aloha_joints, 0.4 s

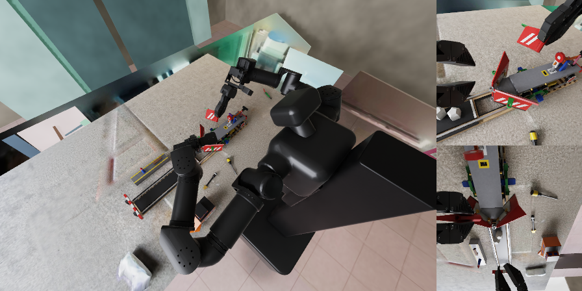R joints -65 -37 55 -80 0 -52 77, 448 -2 236, -6 66 -74, 3 75 66, 14. L joints 45 82 51 -144 5 21 -55, 395 218 239, 51 -39 -77, -73 28 -63, 27. Camera -38 468 996, 38 -36 -85, -70 -71 -1
[0.786, 1.429, 0.896, -2.518, 0.090, 0.372, -0.959, 0.25, -1.129, -0.637, 0.967, -1.400, 0.008, -0.910, 1.345, 0.13]

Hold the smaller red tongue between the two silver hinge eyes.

[0.699, 2.028, 1.034, -2.225, 0.151, 0.163, -1.121, 0.25, -1.034, -0.521, 0.928, -1.543, -0.098, -0.667, 1.275, 0.00]
